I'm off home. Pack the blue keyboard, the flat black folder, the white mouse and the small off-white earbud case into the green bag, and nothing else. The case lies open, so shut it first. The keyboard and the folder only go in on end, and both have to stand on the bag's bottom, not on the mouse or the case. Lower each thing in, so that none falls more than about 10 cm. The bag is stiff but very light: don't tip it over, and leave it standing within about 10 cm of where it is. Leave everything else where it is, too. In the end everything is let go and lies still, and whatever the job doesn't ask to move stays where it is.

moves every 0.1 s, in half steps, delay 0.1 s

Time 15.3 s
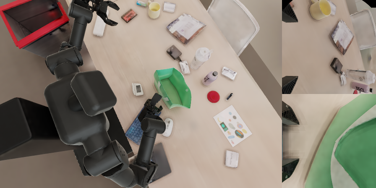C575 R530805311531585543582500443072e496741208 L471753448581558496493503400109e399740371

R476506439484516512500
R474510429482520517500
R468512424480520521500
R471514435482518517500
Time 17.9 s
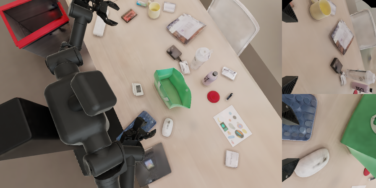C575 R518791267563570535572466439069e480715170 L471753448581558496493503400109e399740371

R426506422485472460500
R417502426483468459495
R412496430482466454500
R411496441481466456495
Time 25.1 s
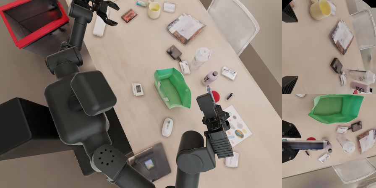C575 R579681285527580553586455525016e532681195 L471753448581558496493503400109e399740371

R406434556505472521490
R405468554497474523490
R428494541492482519490e511460526
R454502530493488512490e503462511
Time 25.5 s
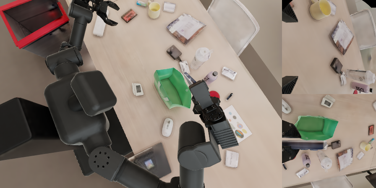C575 R560671296503582557586469541016e537674203 L471753448581558496493503400109e399740371

R484496509498496504490
R496492503
R500492500
R498494499
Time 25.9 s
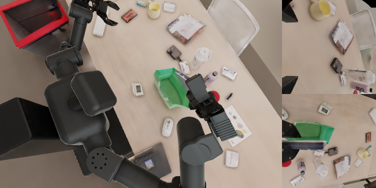C575 R556672299498583555585473544016e537670204 L471753448581558496493503400109e399740371

R498494499
R498494499
R498496499
R498496499
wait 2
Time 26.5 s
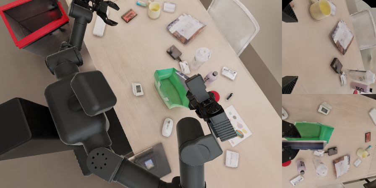C575 R556671299498583556585472544016e537670205 L471753448581558496493503400109e399740371

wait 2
R499508520490502502490
R498518538483502502490
R493528564476502503490
R493534576470504505490e507426588
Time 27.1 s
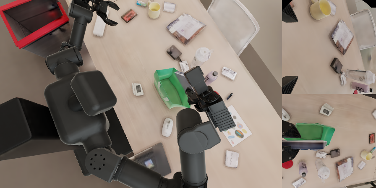C575 R556674304498587549586477545016e538665211 L471753448581558496493503400109e399740371

R489540580468504505490e501422596
R495538572467506503490
R492558562474502502490
R489576551479502500490
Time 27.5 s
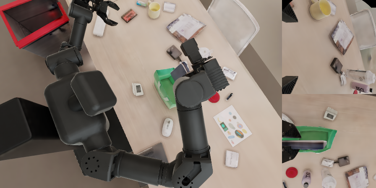C575 R553684320496596527588491547016e539654231 L471753448581558496493503400109e399740371

R487592532487502500490e501508537
R484598521493500501490e505520516
R484594509496500500490
R481596510
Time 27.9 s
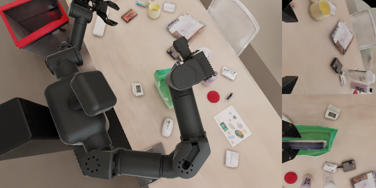C575 R551702326497597522589492545016e540657238 L471753448581558496493503400109e399740371

R474596511496498500490
R475594509e507546513
R476586507
R478580504498500499490
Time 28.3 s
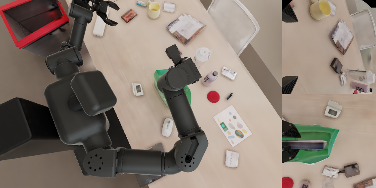C575 R548717328498598521589492546016e542666240 L471753448581558496493503400109e399740371

R477572506
R474568506
R477564506500498500490
R478562504
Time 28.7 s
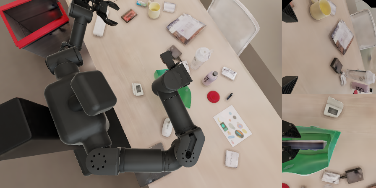C575 R544731329500598521589491545016e542675241 L471753448581558496493503400109e399740371

R478552504500498500490
R480546503
R487526502501498498514
R493512501500500500512e501498503
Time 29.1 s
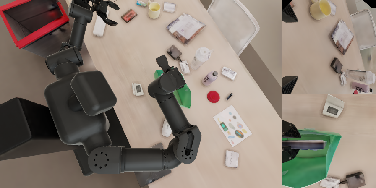C575 R541741329501598521588490546017e542682242 L471753448581558496493503400109e399740371

R496502503500500500510e501492503
hold
R498504499
R498506499
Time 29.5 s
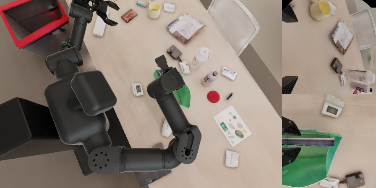C575 R541741329501598522588489545027e542682242 L471753448581558496493503400109e399740371

R496506498
R496506498
R498504499
hold
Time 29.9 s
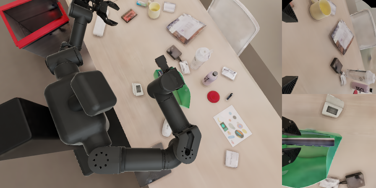C575 R541741329501598522588489546027e542682242 L471753448581558496493503400109e399740371

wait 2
R500480496
R500458491
R504418484
R508390481
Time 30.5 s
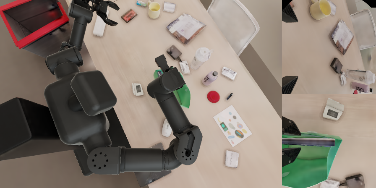C575 R539737327499598520588492546027e542679240 L471753448581558496493503400109e399740371

R508402489526486498500
R501434494548472503500
R488480489560476503500
R473506490564482498500
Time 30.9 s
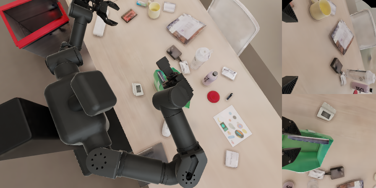C575 R540720327495590543581479554027e541676222 L471753448581558496493503400109e399740371

R453530482565488494500
R449538477564496491500
R438560462557506487509
R440576452553516485509
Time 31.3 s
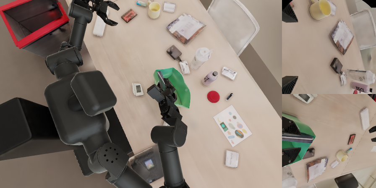C575 R532721326499557582574445539028e526693190 L471753448581558496493503400109e399740371

R434602433540520489510
R441622419529528493506
R449620405520532493508
R453618393513532493506
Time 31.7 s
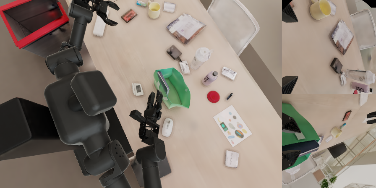C575 R524737313522526594568427504039e510691172 L471753448581558496493503400109e399740371

R458604384505532491507
R458596380501530489505
R459582378498528487506
R458576375493526487505
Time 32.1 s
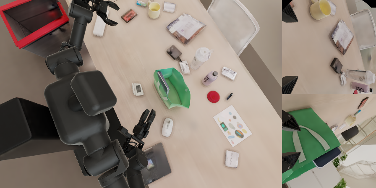C575 R518754290547515587557420483046e503693169 L471753448581558496493503400109e399740371

R458564375490524488506
R459560374488524489500
R457552373484522487505
R457548373482520488500
